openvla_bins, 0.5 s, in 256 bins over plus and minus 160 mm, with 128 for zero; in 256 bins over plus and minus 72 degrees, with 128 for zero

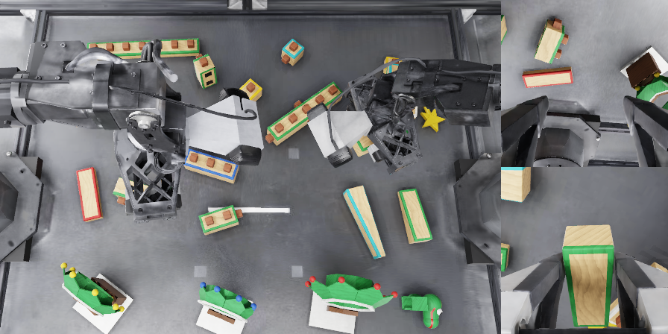R 197 -44 760, 2 29 96, -42 -87 27, 31. L -126 14 577, -19 36 92, 16 93 -33, 56. Camera 806, 0 -29 -96

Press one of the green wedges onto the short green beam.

130 41 146 128 112 75 0 128 128 128 128 128 128 255
